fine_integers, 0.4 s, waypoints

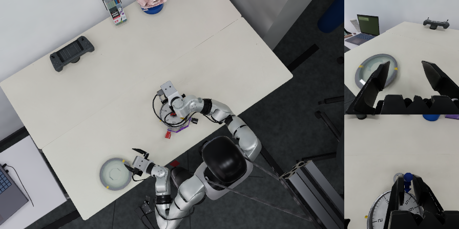R 393 -14 137, 70 -4 -71, -3 -100 3, 16. L 248 277 97, 83 44 -34, 48 -88 3, 68. Camera 76 163 1440, 17 -10 -98, -56 -83 -1
39275,-1448,13667,28721,-233,11843,1575,24834,27673,9660,-22982,-6158,-16215,6830

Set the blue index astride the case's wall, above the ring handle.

38582,537,11974,28632,-892,11818,76,23590,30883,7558,-21360,-9439,-14375,6889
